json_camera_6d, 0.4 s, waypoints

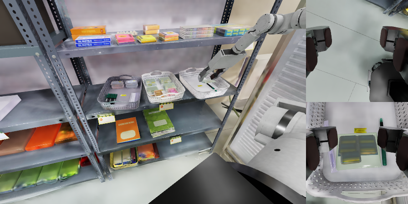R 377 -166 942, -15 33 93, 98 -10 19, 77. L -605 439 446, -13 61 78, 83 -37 42, 102. Base. Head -33 38. Camera 545, -1 -79 -61
{"right": {"position": [0.377, -0.166, 0.942], "rotation": [-0.161, -0.937, 0.309, 0.976, -0.105, 0.193], "gripper": 0.077}, "left": {"position": [-0.605, 0.439, 0.446], "rotation": [-0.540, -0.705, 0.459, 0.832, -0.366, 0.416], "gripper": 0.102}, "base": [0.000, 0.000, 0.000], "head": [-0.576, 0.665]}

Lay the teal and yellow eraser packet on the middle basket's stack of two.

{"right": {"position": [0.238, -0.209, 0.923], "rotation": [0.004, -0.989, 0.146, 0.993, 0.022, 0.117], "gripper": 0.076}, "left": {"position": [-0.605, 0.438, 0.447], "rotation": [-0.540, -0.705, 0.459, 0.832, -0.366, 0.416], "gripper": 0.102}, "base": [0.000, 0.000, 0.000], "head": [-0.575, 0.664]}
